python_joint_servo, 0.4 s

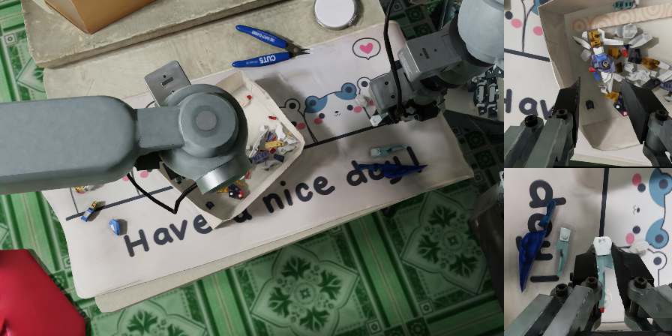R joints 19 42 -68 80 12 -3 -64, 501 -196 66, -3 29 -96, 92 39 8, 14. L joints -18 -59 69 -107 -153 -22 -82, 415 77 86, 18 10 -98, 50 -86 1, 34. Camera 131 -9 980, 30 1 -95, 2 -100 0
right.servo_j([0.330, 0.736, -1.190, 1.391, 0.209, -0.048, -1.111])
right.gripper.move(0.014)
left.servo_j([-0.312, -1.024, 1.205, -1.871, -2.677, -0.380, -1.425])
left.gripper.move(0.034)

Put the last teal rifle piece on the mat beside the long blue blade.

right.servo_j([0.272, 0.746, -1.180, 1.354, 0.178, -0.040, -1.074])
right.gripper.move(0.000)
left.servo_j([-0.324, -1.056, 1.231, -1.829, -2.697, -0.396, -1.409])
left.gripper.move(0.035)
